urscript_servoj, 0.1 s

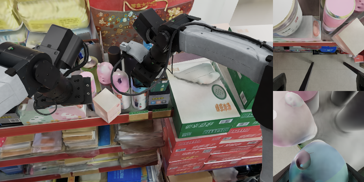R joints 34 116 104 -56 -7 -17, 388 -26 149, 24 31 -92, 79 -62 -1, 59. L joints -31 81 77 -64 -13 -28, 292 182 210, 43 1 -90, 1 -100 -1, 85. Camera -62 48 670, 61 -8 -79, -13 -99 0
servoj([0.5868, 2.0292, 1.8168, -0.9692, -0.1302, -0.2909]) # right
rq_move(102) # right
servoj([-0.5330, 1.4178, 1.3381, -1.1119, -0.2288, -0.4928]) # left
rq_move(33) # left

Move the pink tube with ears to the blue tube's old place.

servoj([0.5807, 2.0576, 1.8494, -0.9596, -0.1344, -0.3014]) # right
rq_move(132) # right
rq_move(32) # left
